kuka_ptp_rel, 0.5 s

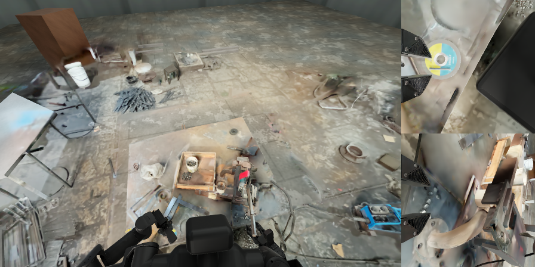R joints 64 -23 -18 -126 -18 -1 21, 247 -291 96, 78 37 -51, 43 -90 0, 42. L joints 4 62 -31 -126 -47 -5 -79, 240 243 39, -3 -3 -100, -63 77 0, 28. Camera -62 7 1299, 68 0 -73, -3 -100 -3

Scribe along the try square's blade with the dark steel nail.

R: PTP_REL {A1 -0.51, A2 -0.36, A3 0.57, A4 1.31, A5 0.39, A6 -1.35, A7 0.20}
R: GRIP(41.8)
L: PTP_REL {A1 -0.34, A2 0.29, A3 -0.54, A4 -0.12, A5 -0.42, A6 -0.95, A7 -0.02}
L: GRIP(27.5)
